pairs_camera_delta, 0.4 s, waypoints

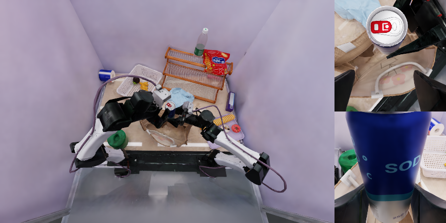R 9 19 726, -95 -32 6, 31 -83 46, 51. L -36 8 628, 58 -16 80, 66 66 -36, 80. Camera 967, 5 -45 -89

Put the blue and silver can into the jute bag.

R: position x=-5 y=+0 z=+3 rotation rx=+0.7 ry=+0.0 rz=+0.0 grip=-5 | L: position x=+1 y=+1 z=+5 rotation rx=-0.8 ry=-0.9 rz=+0.9
